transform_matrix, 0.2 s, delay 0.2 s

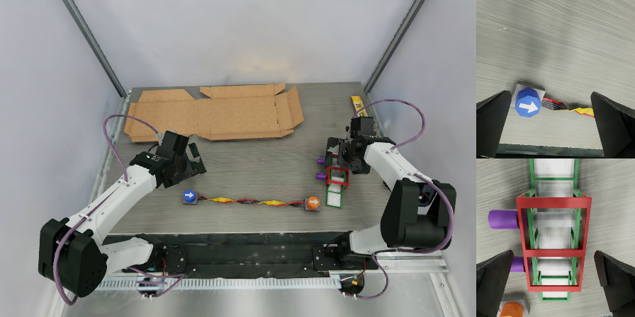R 302 -340 63, 39 -9 -91, -23 -97 0, 93. L 262 201 106, 52 -3 -86, 31 -92 22, 93. Camera -112 24 853, 50 1 -87, -1 -100 -2
right matrix: 0.889 -0.233 0.393 0.302 -0.213 -0.973 -0.094 -0.340 0.404 -0.001 -0.915 0.063; gripper: 0.093
left matrix: 0.798 0.313 0.515 0.262 0.383 -0.923 -0.033 0.201 0.465 0.223 -0.857 0.106; gripper: 0.093

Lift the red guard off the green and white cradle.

right matrix: 0.887 -0.234 0.398 0.300 -0.213 -0.972 -0.097 -0.340 0.409 0.001 -0.912 0.047
left matrix: 0.798 0.313 0.515 0.262 0.383 -0.923 -0.033 0.201 0.465 0.224 -0.856 0.107
